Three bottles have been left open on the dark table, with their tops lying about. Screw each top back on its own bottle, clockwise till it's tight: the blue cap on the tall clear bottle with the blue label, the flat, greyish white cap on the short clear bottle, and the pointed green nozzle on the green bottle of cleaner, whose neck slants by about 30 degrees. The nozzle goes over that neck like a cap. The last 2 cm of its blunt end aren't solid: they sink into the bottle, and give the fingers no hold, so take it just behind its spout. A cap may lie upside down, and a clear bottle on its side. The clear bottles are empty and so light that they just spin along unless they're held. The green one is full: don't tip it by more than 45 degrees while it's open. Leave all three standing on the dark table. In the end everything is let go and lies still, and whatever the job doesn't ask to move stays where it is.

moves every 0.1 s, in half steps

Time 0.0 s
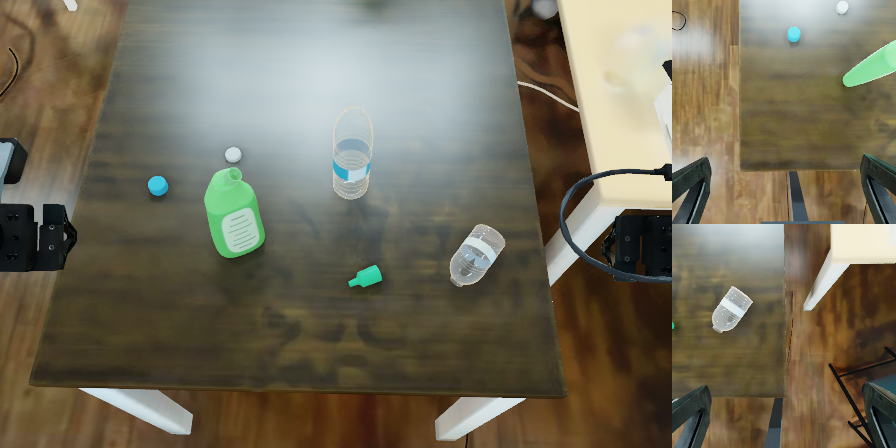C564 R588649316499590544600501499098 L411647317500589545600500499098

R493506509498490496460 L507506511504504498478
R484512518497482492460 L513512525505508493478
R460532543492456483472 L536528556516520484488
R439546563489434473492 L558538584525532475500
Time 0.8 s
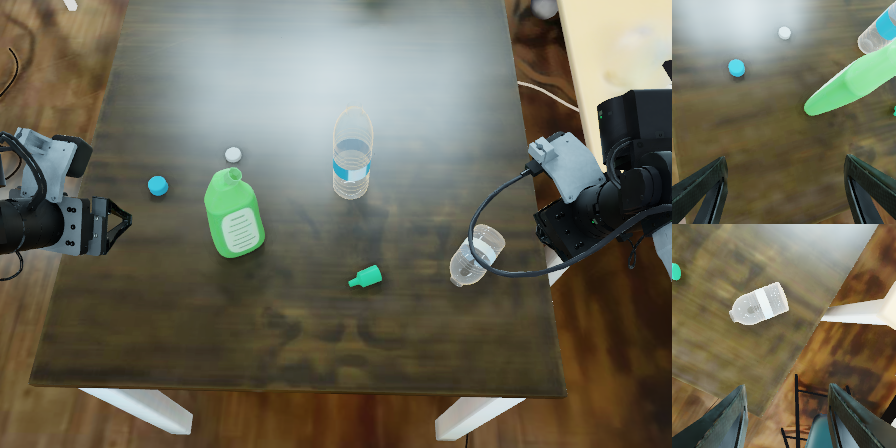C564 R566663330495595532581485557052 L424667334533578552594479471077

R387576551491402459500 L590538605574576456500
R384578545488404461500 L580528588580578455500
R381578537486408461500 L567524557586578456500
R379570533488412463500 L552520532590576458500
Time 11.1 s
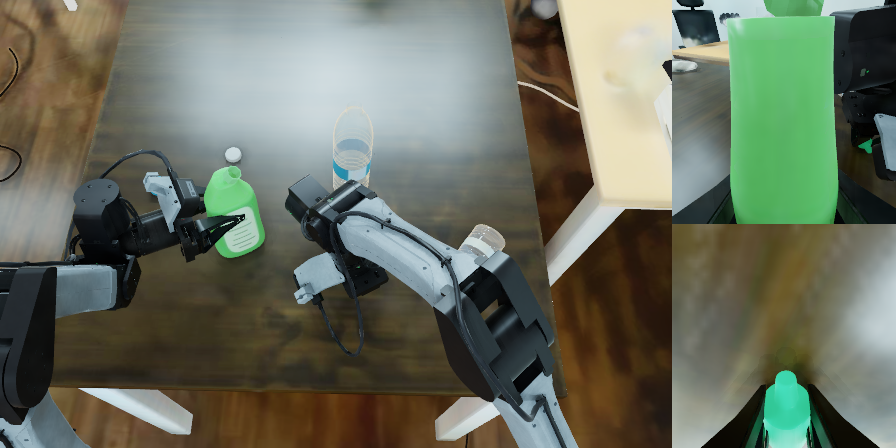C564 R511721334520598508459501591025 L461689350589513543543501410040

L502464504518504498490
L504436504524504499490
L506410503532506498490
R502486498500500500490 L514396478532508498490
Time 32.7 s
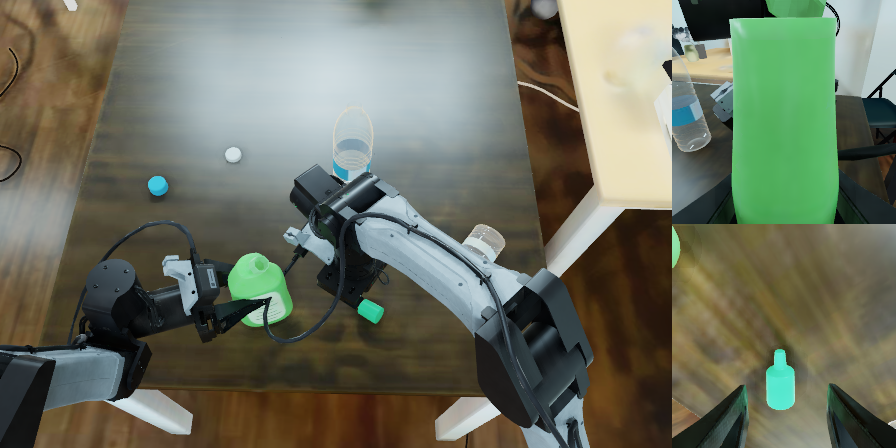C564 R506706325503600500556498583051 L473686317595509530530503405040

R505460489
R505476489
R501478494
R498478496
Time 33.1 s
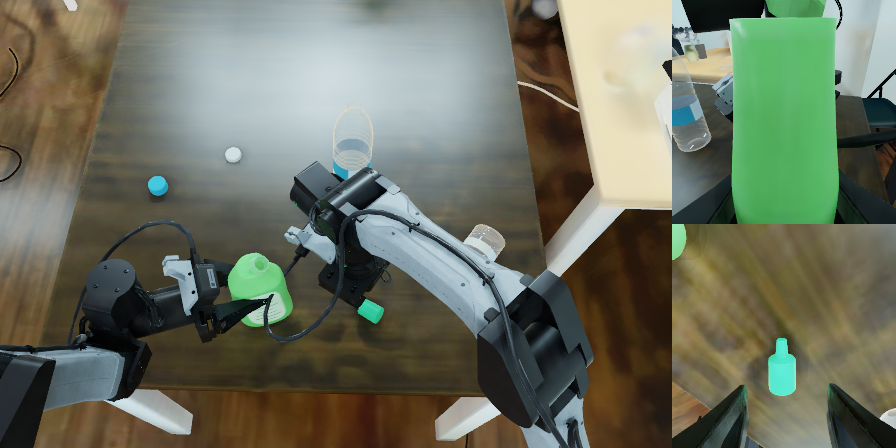C564 R507704324505600498556499583051 L473686317595509530530503405040

R496478498
R496478498
R496478498
R494478499
R496478498
R496478500
R496478500
R494478501
R494478499
R494478501
R494478501
R496478500
R494478501
R494478501
R494478501
R494478501
R494478501
R496480500
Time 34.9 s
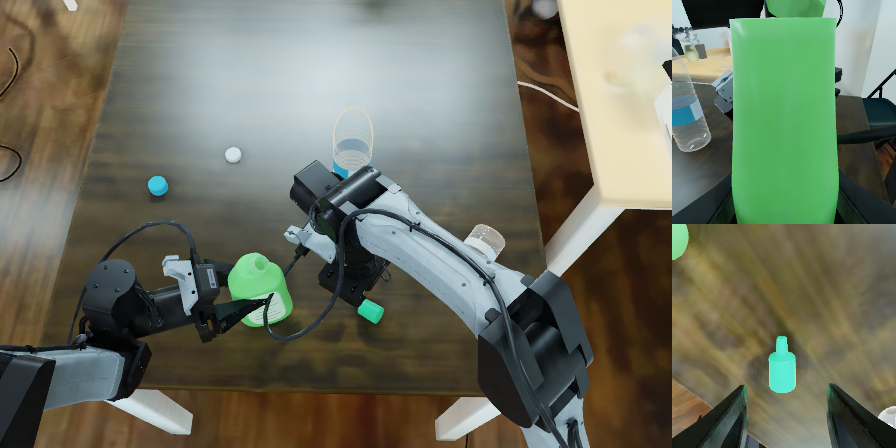C564 R507704324505600498556499583051 L473686317595509530530503405040

R498484500
R500488500
R498488500
R498488500 L500508498496500502490
R498488500 L500514498492500503490
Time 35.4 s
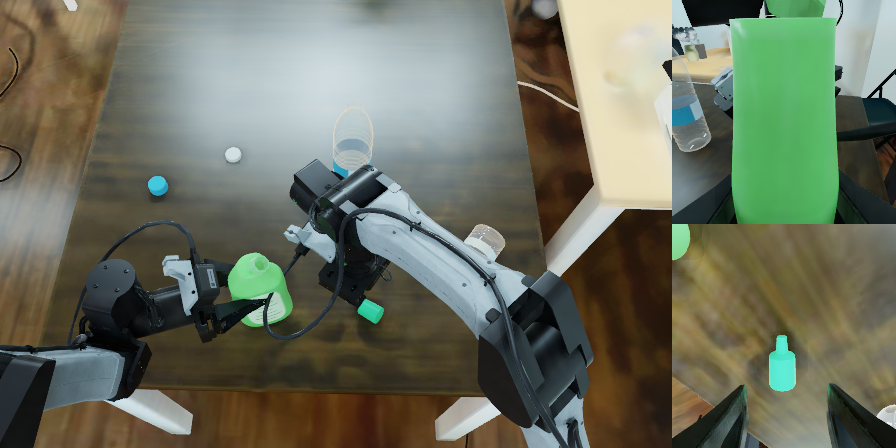C564 R507703324505600498556499583051 L473686317595509530530503405040

R498490502 L500514498490500503490
R498490502 L500518498488500503490
R498490500 L498520496486500504490
R498490500 L500518496488500503490
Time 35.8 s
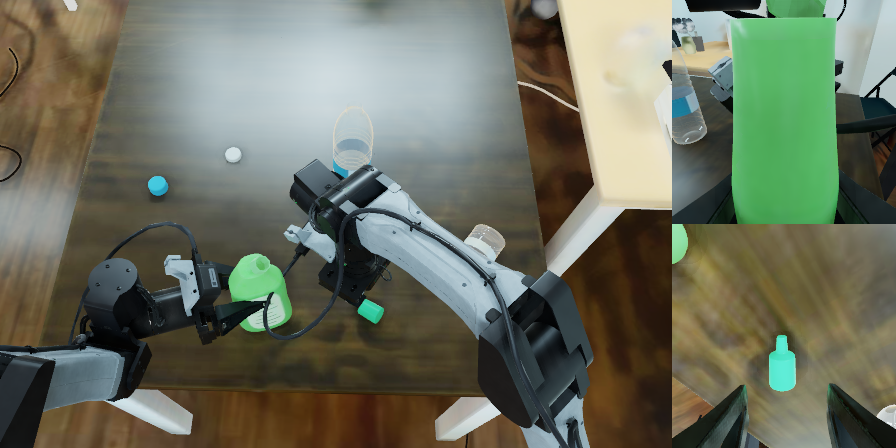C564 R507703324505600498556499583051 L473688317595511530530499405040

R498490500 L500520496486500504490
R498490502 L499520494486500504490
R498490502 L498518496486500504490
R498490502 L497524494484500504490
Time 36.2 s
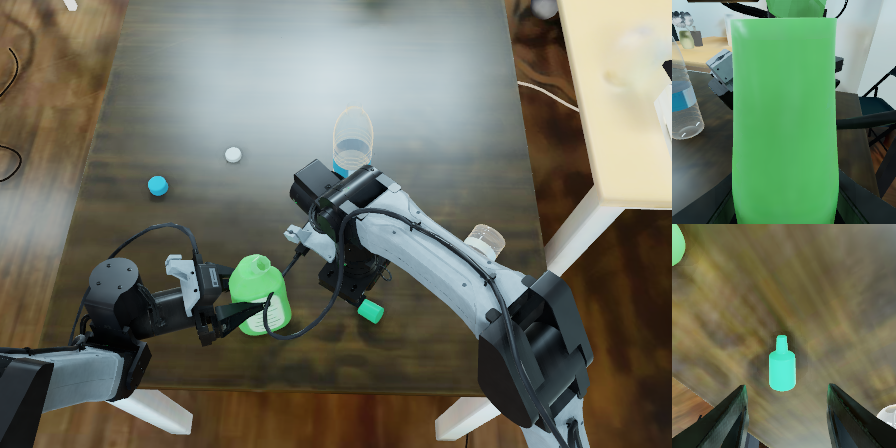C564 R507703324505600498556499583051 L473689316595512529530497405040

R498490502 L499530494480500504490
R498490502 L499530494480500504490
R498490500 L499536492476500505490
R498490500 L497542490472500505490
R500492500 L499542490470500505490
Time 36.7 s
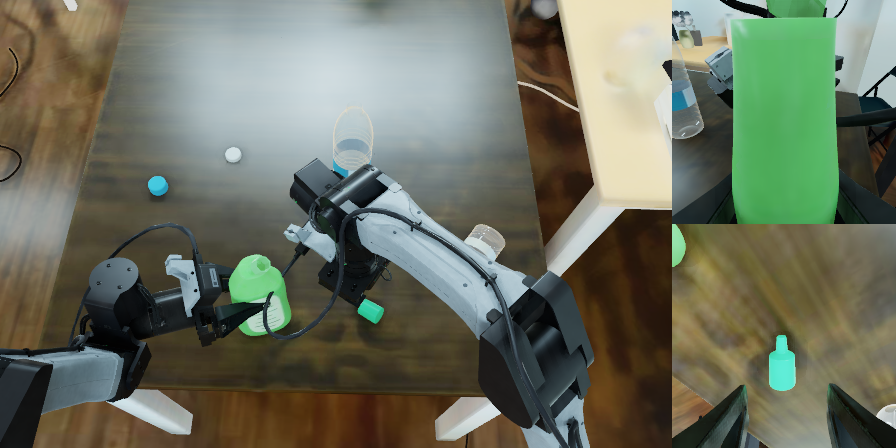C564 R507703324505600498556499583051 L473689316595513529530497405040

R500492502 L499548488466500506490
R500494500 L498554484462500506490
R500494500 L496552486464500506490
R500494500 L496552486464500506490
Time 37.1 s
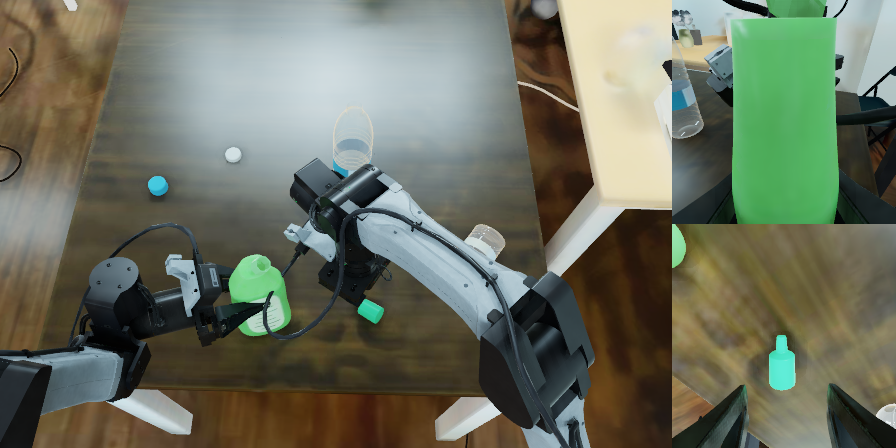C564 R507703324504600499556499583051 L473689316595513529530497405040

R500494500 L496552486464500506490
R500496500 L498552486464500506490
R500494500 L498552484464500506490
R500496500 L498552484464500506490
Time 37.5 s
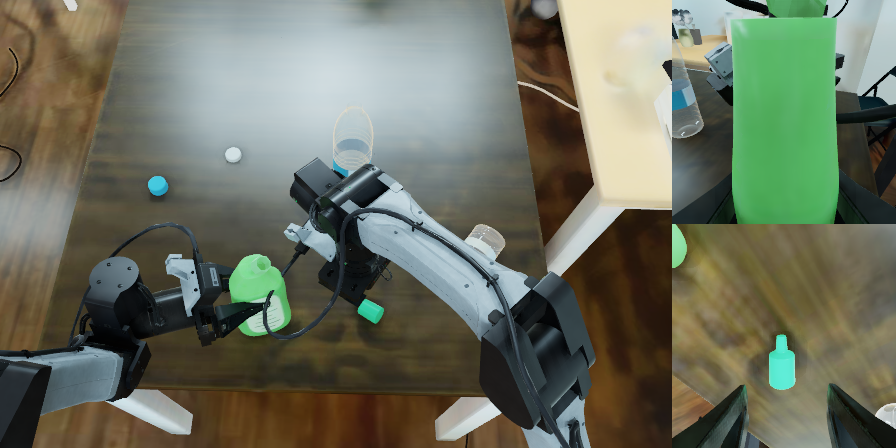C564 R507702324504600499556499583051 L473689316595513529530497405040

L496552486464500506490
L496554486464500506490
L496552486464500506490
L498552484464500506490
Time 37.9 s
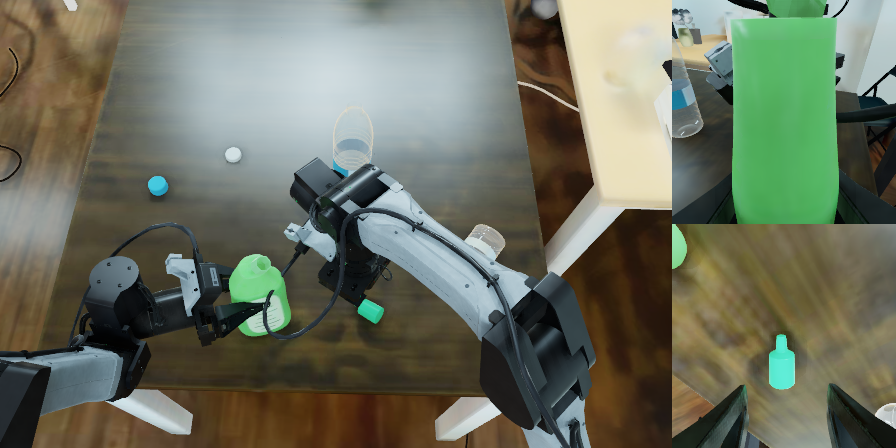C564 R507702324504600499556499583051 L473689316595513529530496405040

L498552484464500506490
L498552484466500506490
L496552486466500506490
L496552486466500506490
L496552486466500506490
L498552484466500506490
L498554484466500506490
L498552484466500506490
L496552486466500506490
L496552486466500506490
L496552486466500506490
L498552484466500506490
L498552484466500506490
L500500500500500500490
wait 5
R506518497493500491500
R517548490479502474500
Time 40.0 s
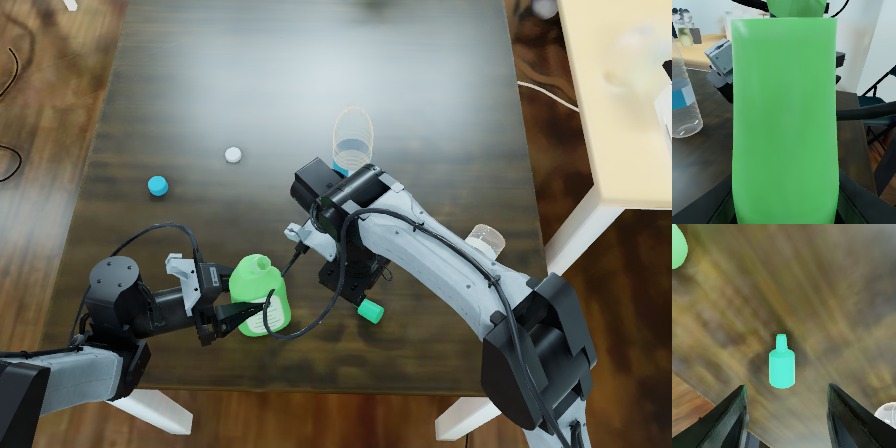C564 R507702324505600499556499583051 L473689316595513529530496405040

R525562485472502465500
R523560487474502469500
R524546481479500476500
R518518484488500485500
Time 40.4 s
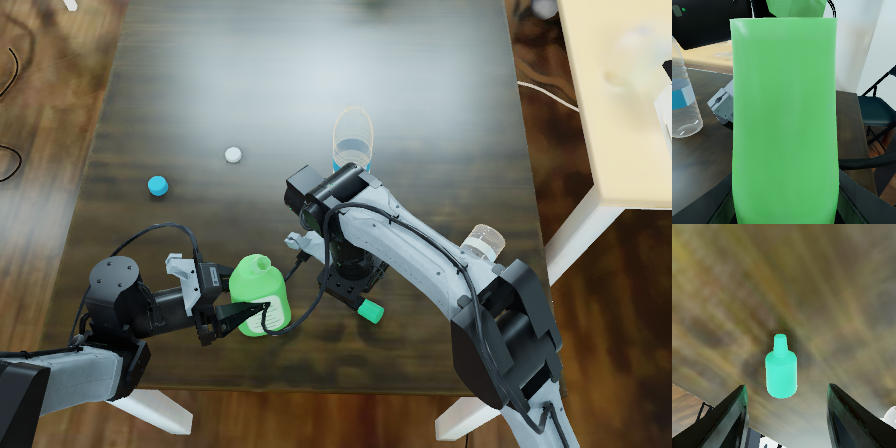C564 R509709323515598489557500582051 L473689316595513529530496405040

R509508493493498491500
R508508495495498492500
R506510497495498492500
R506510497495498492500
R504510498495498492500
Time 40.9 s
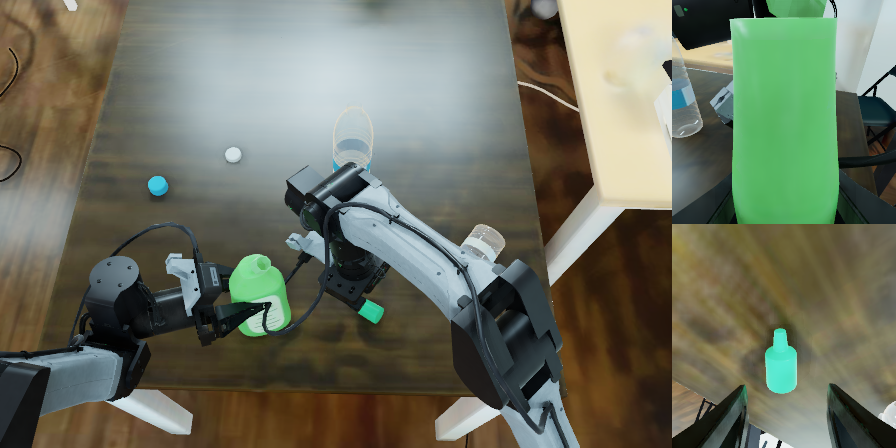C564 R510708322516598489557500582051 L473689316595513529530496405040

R504510498495498494500
R504512498495498494500
R504514496495498492500
R504514496495498492500
R504514496495500494500
R504514496493500495500
R504514496493498495500
R504514496493498495500
R504514496493498495500
R504514496493498495500
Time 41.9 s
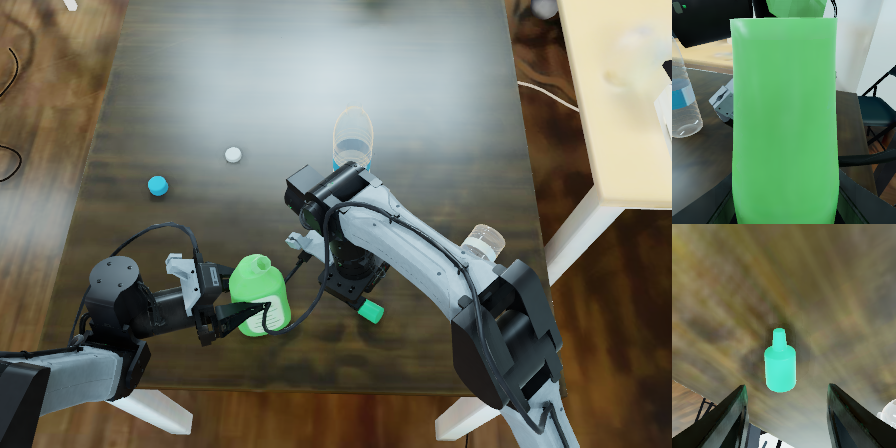C564 R510708322516598489557500582051 L473689316595513529530496405040

R504514496493498495500
R504514496495500494500
R504514496495500494500
R504510496
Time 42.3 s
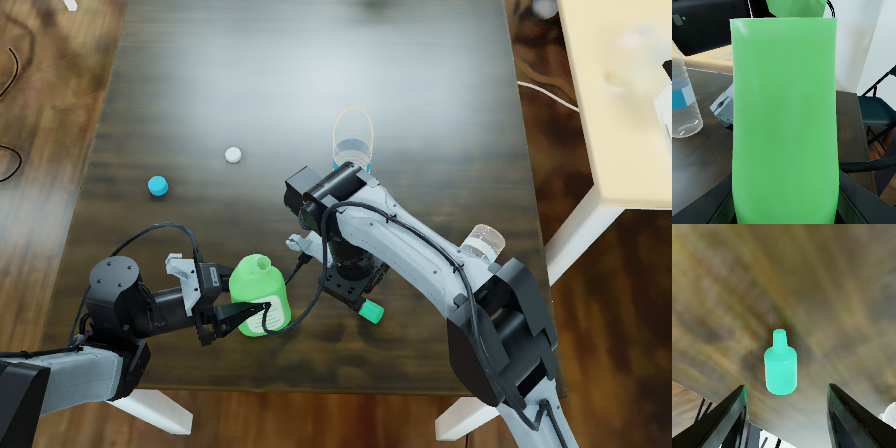C564 R510709322518598487557500582051 L473689316595513529530496405040

R502504498
R502504498
R502504500
R500504500
R504522496
R505542493
R507554491
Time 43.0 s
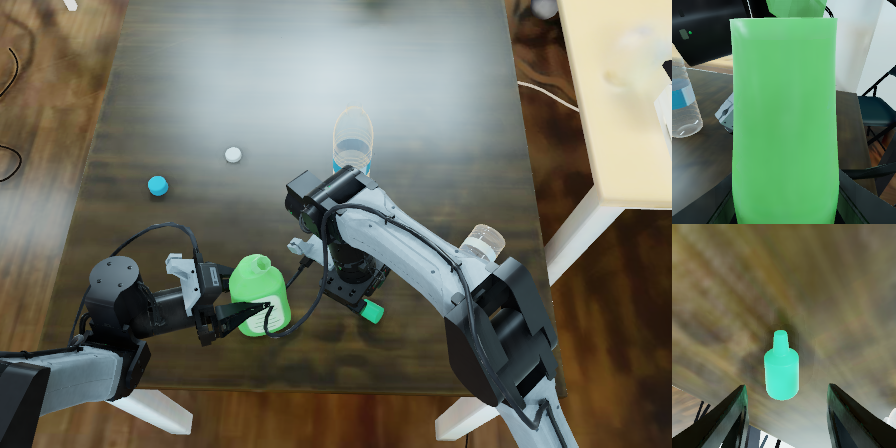C564 R511712321519597486557501582051 L473689316595513529530496405040

R507556493500498500500
R502544500
R498536502504498504500
R498526504504498504500
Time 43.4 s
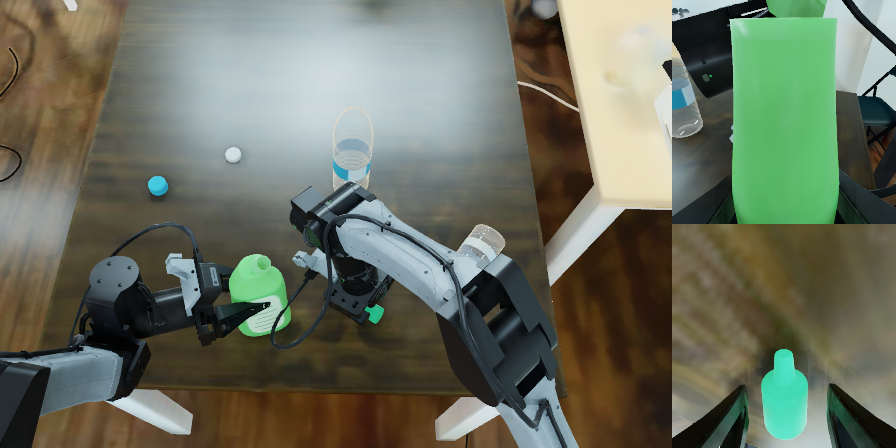C564 R512719320520597485557501582051 L473689316595513529530496405040

R498522504504498504500
R500516502
R500512502
R500506502
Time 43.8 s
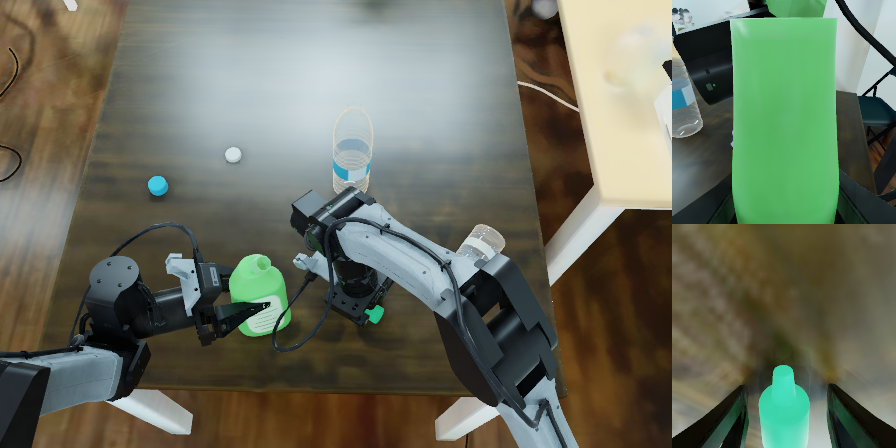C564 R512721320519597486557501582051 L473689316595513529530496405040

hold
hold
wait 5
R502502500502498500493
R502502500502498500493
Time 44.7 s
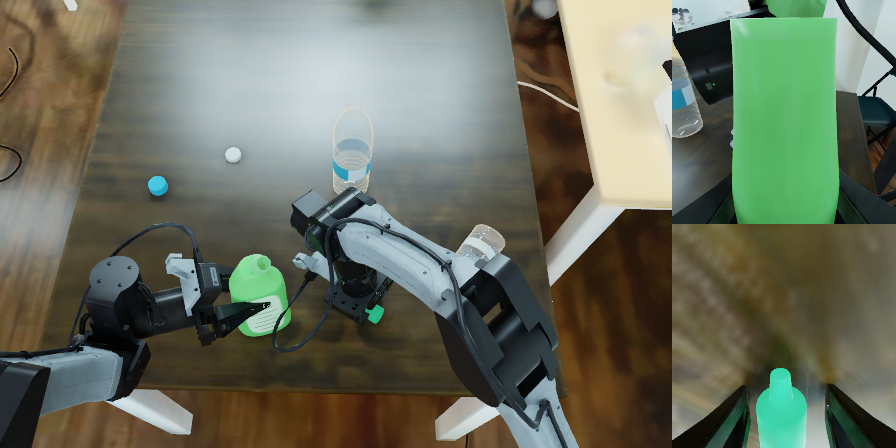C564 R512721320519597487556500583047 L473689316595513529530496405040

R502502498500498500486
R500502496498498500486
R500502496498500500486
R500502496498500500486
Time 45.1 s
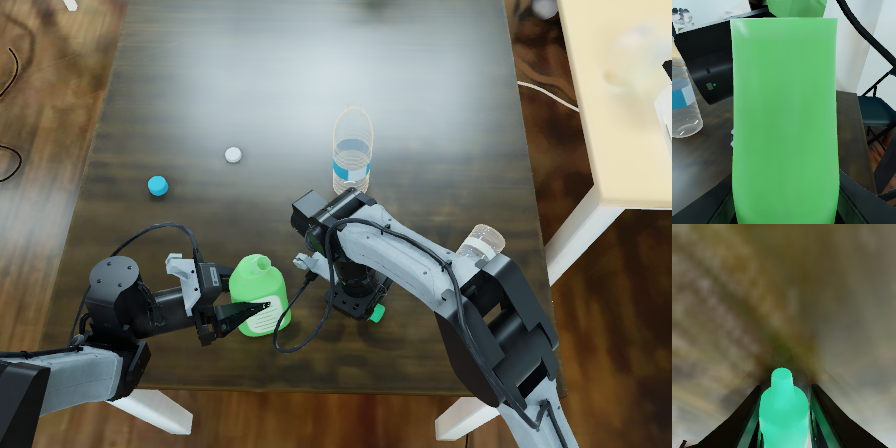C564 R512721320520597487556499583030 L473689316595513529530496405040

R500502496498500500486
R500502496498500500486
R500502496498500500493
R500502496498500500493
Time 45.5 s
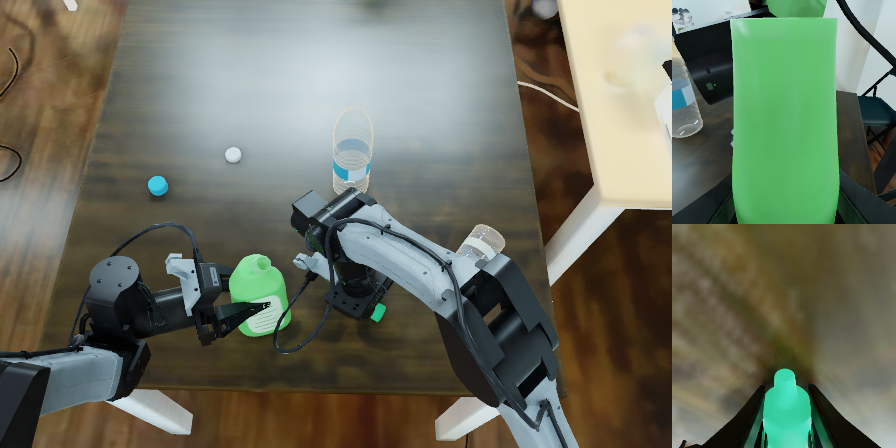C564 R512721320520597487556499583026 L473689316595513529530496405040

R500502496498500502493
R500502498
R500502498
hold
R498502496
R498502496
R498502496
R498502496
R498486498500500502490
R498470500502500502490
R494438521525502509490
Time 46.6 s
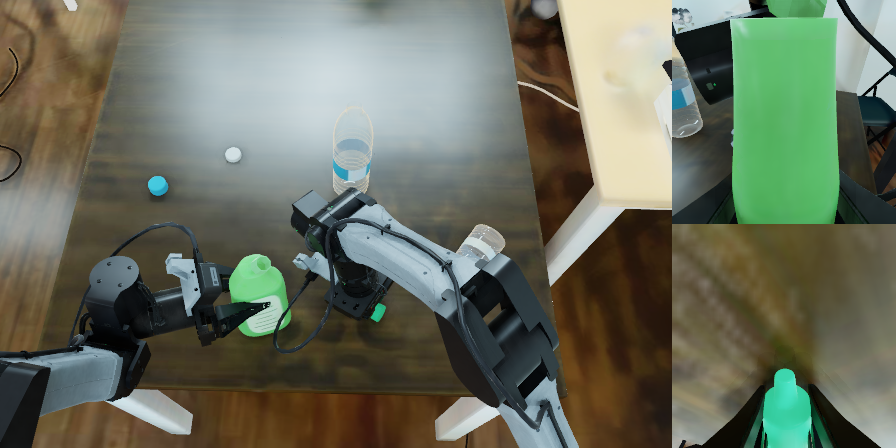C564 R512721320520597488556499583026 L473689316595513529530496405040

R488408542548502517490
R485380562576506528490
R477366581596510536490
R473366587605518543490
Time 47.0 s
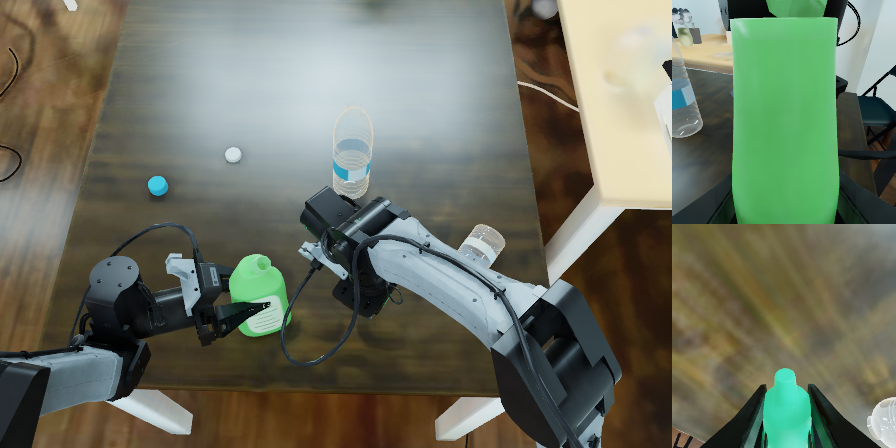C564 R513707324509598516557482580026 L473689316595513529530496405040

R470368592608524546490
R456362591609532554490
R440350591611536560490
R418330579613542574490
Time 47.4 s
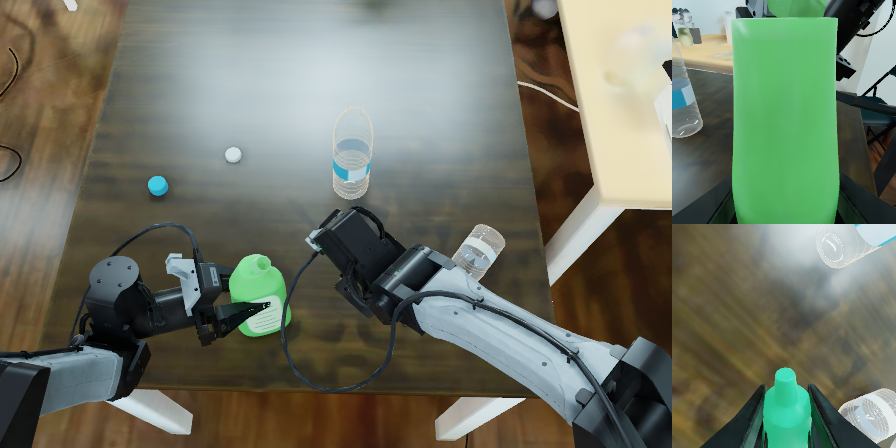C564 R510695331495582557569461561026 L473689316595513529530496405040

R409312566612548584490
R406298543606552601490
R408286522601556616490
R418288489589558633490
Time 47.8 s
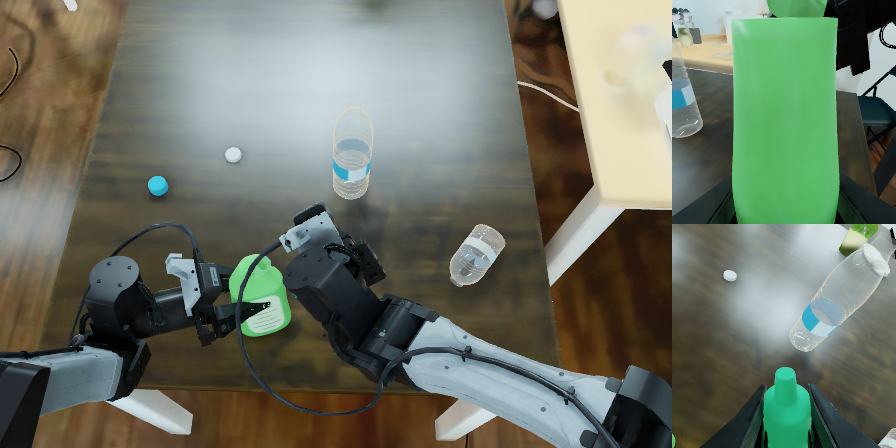C564 R494677333484544588589469532026 L473689316595513529530496405040

R430292464581558646490
R449326441563554652490
R468364427547550652490
R491408441530542625490
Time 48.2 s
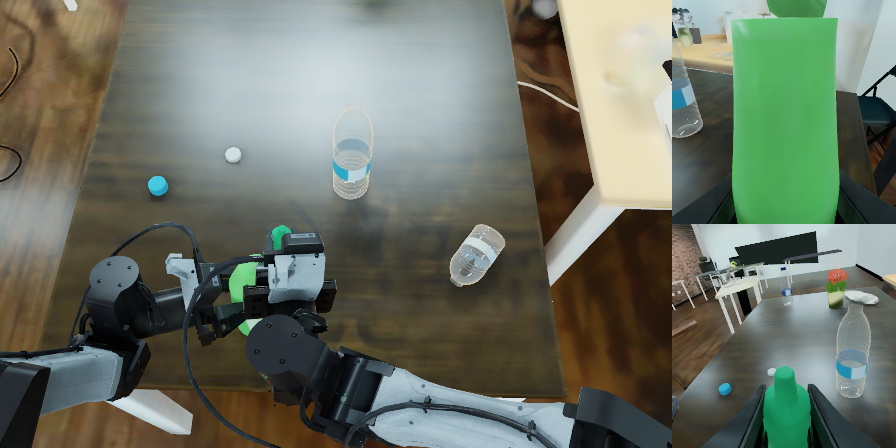C564 R481656322485507599597521513026 L473689316595513529530496405040

R509432455519534602490
R516462480512526573490
R513486494508518553490
R504514502506512536490
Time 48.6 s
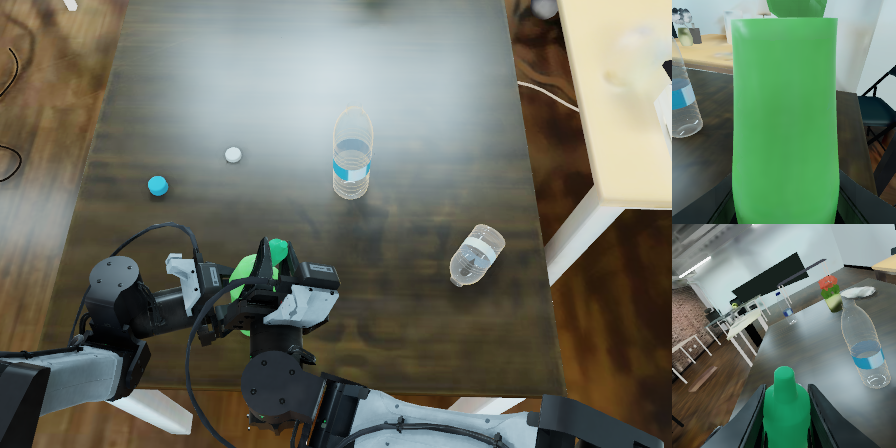C564 R480653318495498600588547506026 L473689316595513529530496405040

R496532502505508526490
R494534503504508520490
R494528501504506518490
R498508500504504518490
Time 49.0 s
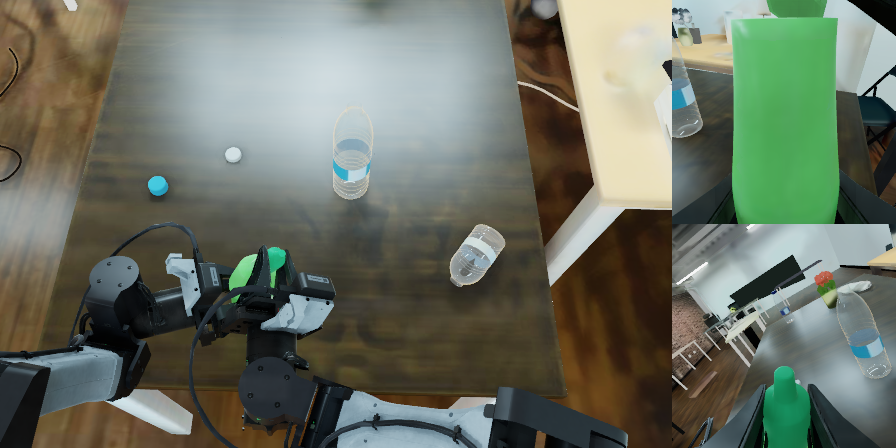C564 R479660319497497600587549504026 L473689316595513529530496405040

R502494498504504518490
R502488498502504516490
R502488498502502514490
R502490498501502512490
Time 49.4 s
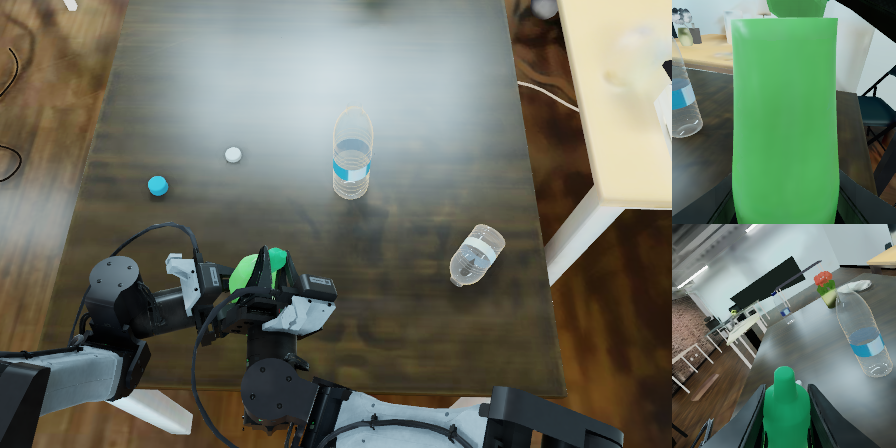C564 R479661319497497600586551504026 L473689316595513529530496405040

R500490498501502512490
R500490498501502510490
R500490498501502510490
R502490498501502510490
R500490498501502510490
R500490498501502512490
R500490498501502512490
R500490498501502510490
R502490498501502510490
R502490498501502510490
R502490498501502510490
R500490498501502510490
R500490498503502510490
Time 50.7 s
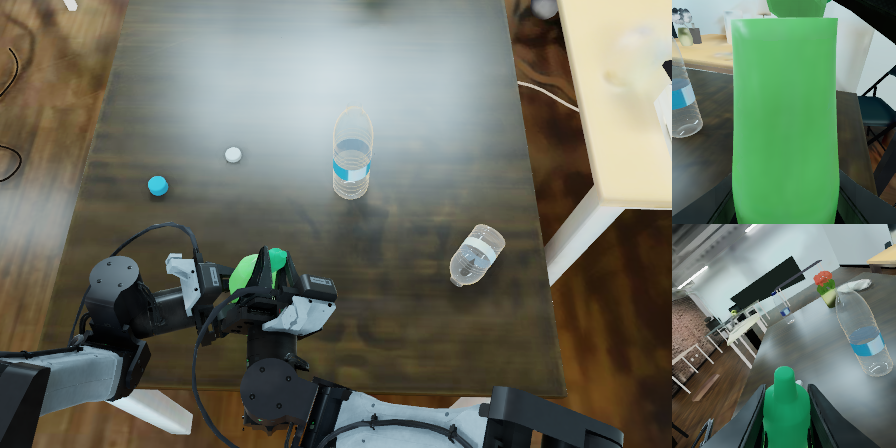C564 R479661319497497600586552504026 L473689316595513529530496405040

R500490498503502510490
R500490498503502510490
R500492498501502508490
R500494498501502506490
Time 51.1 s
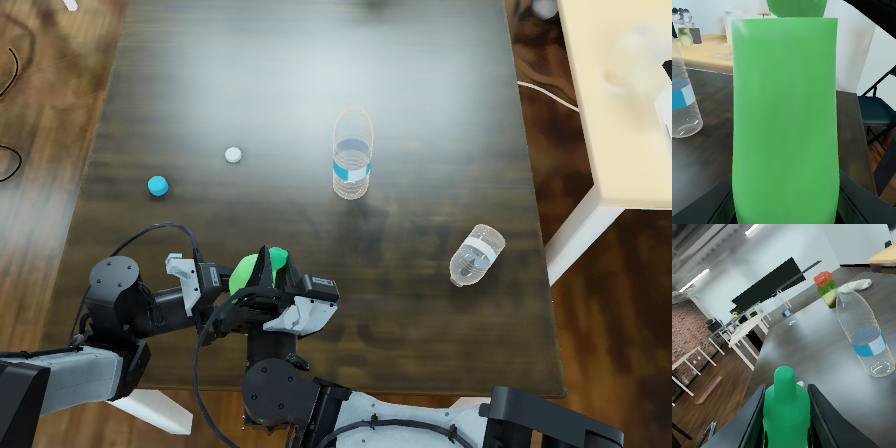C564 R480660319498496600585553504026 L473689316595513529530496405040

R500494498501502506490
R500494498501502506490
R500494498501502506490
R498496500501502506490
R498500502501500508490
R498502502501500508490
R496504502501500508490
R494508503501502506490
R492512503503502506490
